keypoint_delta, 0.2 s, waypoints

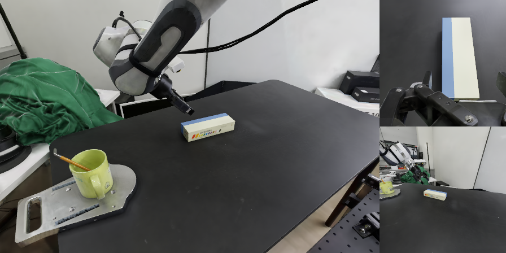R -1 343 637, 64 70 31, 42 2 -91, 88. Camera 471, 1 56 83, 100 -2 0

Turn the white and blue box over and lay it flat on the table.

R501500497500505495500500495
